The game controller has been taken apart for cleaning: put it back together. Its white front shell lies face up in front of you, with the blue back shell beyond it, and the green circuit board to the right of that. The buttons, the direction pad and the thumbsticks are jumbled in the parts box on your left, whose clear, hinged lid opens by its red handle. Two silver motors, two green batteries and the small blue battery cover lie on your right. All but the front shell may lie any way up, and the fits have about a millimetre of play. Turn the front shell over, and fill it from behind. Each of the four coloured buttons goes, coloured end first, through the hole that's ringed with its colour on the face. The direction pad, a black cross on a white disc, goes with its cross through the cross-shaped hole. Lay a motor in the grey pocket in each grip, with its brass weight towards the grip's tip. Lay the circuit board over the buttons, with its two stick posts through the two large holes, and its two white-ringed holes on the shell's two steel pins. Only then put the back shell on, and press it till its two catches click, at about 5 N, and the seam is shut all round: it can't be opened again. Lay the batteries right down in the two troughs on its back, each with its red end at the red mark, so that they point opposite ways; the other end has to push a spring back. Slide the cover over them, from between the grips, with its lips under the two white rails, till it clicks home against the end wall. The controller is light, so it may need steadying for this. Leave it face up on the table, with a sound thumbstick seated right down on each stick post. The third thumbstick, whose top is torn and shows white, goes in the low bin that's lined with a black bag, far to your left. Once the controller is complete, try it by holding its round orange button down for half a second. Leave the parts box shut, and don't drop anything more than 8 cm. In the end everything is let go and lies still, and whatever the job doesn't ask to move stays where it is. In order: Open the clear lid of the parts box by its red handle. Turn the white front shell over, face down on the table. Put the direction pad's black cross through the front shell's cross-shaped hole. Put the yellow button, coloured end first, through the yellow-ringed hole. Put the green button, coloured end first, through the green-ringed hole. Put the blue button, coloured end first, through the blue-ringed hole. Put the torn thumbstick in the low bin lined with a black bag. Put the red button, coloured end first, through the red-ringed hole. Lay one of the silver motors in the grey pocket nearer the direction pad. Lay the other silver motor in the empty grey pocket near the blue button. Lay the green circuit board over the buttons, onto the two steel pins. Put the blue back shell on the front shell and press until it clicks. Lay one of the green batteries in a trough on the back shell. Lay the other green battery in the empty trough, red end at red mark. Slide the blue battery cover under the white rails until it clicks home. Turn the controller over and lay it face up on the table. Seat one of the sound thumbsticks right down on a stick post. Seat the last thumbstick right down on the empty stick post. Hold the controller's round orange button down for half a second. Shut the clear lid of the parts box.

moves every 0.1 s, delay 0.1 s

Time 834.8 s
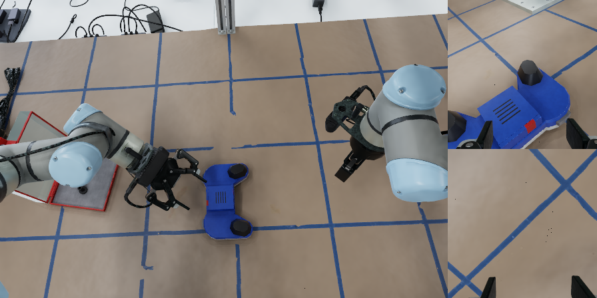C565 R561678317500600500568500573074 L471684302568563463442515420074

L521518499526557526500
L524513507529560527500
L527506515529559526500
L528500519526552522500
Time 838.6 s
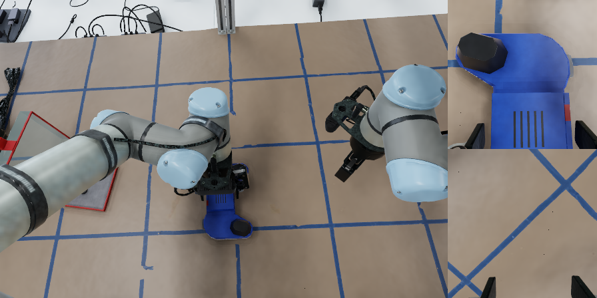C565 R561678317500600500568500573074 L483699303501594467400500497087

L500504498
L500505498
L500505498
L500505498
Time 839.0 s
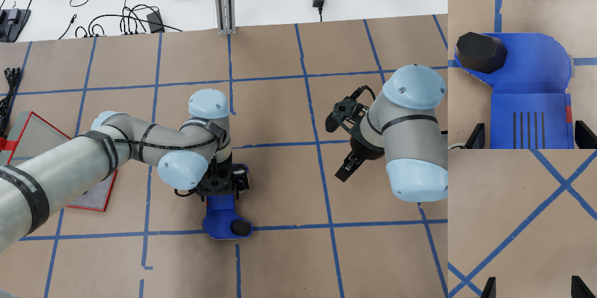C565 R561678317500600500568500573074 L483700303501594467400500497087

L500505499
L500504499
L500503499
L500502499
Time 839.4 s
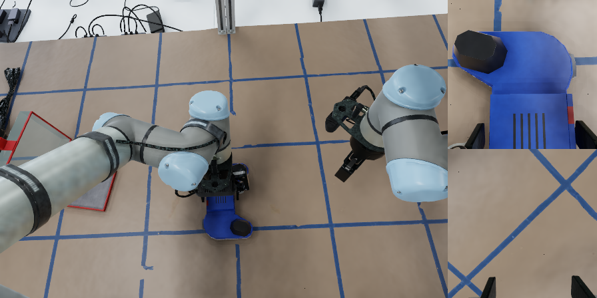C565 R561678317500600500568500573074 L483701303501594467400500497087

hold
hold
hold
L499500499500500501460
L499500500500500501460
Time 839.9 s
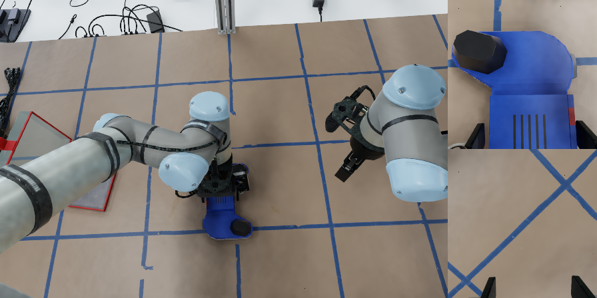C565 R561678317500600500568500573074 L483701303501594467400500497087

L500499500500500500460
hold
L500499500500500500460
L500499500500500500460
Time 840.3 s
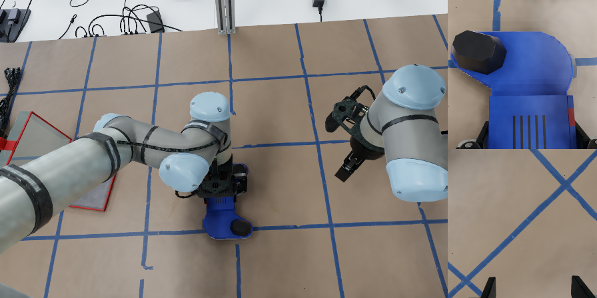C565 R561678317500600500568500573074 L483701303500594467400499497074

L500493500500500500460
L500487500
L500481501
L501477502
